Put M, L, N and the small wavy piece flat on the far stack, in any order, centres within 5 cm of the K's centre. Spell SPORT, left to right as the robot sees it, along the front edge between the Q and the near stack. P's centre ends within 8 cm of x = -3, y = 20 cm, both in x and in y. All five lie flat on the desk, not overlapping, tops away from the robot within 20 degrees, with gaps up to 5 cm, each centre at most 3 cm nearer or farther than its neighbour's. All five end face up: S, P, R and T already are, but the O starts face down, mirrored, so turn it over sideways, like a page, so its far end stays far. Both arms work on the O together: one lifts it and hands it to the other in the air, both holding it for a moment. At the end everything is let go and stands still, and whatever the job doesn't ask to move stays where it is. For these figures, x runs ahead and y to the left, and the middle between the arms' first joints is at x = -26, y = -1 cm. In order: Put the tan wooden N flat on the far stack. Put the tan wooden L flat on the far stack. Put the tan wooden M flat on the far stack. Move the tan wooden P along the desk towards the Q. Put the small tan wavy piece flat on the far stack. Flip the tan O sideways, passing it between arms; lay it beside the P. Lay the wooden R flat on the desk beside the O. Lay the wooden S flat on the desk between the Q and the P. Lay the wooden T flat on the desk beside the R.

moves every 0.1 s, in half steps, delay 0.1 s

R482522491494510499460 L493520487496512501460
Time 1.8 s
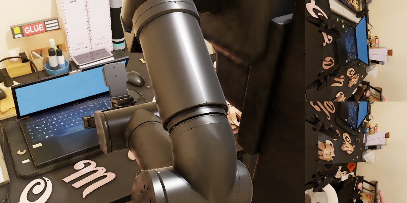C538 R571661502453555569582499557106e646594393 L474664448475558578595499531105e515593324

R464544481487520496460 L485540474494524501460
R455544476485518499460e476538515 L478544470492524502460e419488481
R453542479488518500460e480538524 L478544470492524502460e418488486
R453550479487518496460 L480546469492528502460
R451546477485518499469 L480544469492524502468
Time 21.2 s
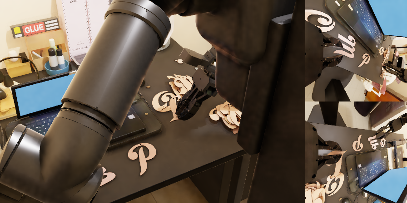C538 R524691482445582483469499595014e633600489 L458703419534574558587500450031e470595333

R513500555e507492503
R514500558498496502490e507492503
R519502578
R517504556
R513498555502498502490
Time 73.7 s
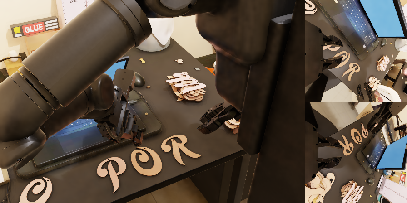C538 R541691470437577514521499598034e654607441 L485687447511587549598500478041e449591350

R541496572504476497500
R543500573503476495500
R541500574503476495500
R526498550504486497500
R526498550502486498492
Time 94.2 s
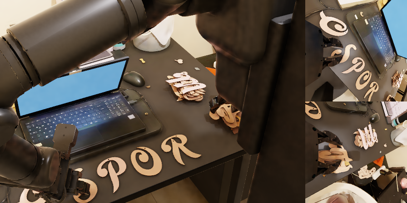C538 R561703502485586548598508516062e636618425 L451706418507585552599500486029e444576345

hold
R500502500500500500460
R500500500500500500460
R500502498500500502460
R499502496500500500460
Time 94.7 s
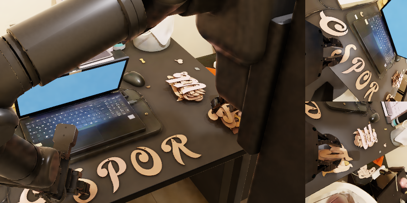C538 R561702502485586548598508516049e636618425 L451706418507585552599500486029e444576345

R501504496500500500460
R500502498500500500465
R500500500500500500482
R500500500500500500486
R500500500500500500486
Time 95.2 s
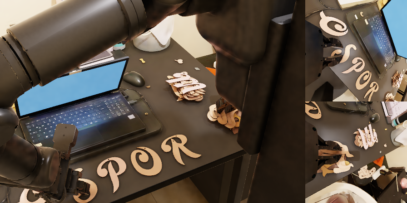C538 R561703502485586548598508516015e636618425 L451706418507585552599500486029e444576345

R500500500500500500486
R500474500
R500450500
R499460506
R501484506
hold
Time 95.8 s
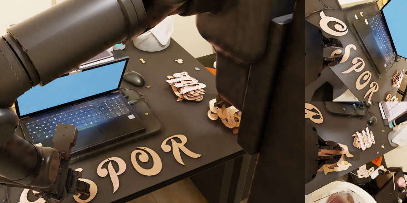C538 R561697501485586548598508516015e637618425 L451706418507585552599500486029e444576345

hold
hold
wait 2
R487500474500488502490 L502486502
R471500447498476502490 L506474501
R474502448498478502490 L507476503
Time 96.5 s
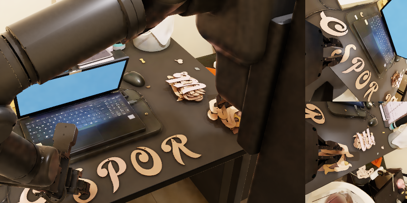C538 R559697497481586547597509524015e639617425 L451704418507585553599500487029e443574346

R472500450498478502490 L506476501
R468500441498472502490 L506470501498500500500
R474500448498478502490 L506476501
R474504448498476502490 L511476502498502500540
R466504439498470502490 L510472500498500500540
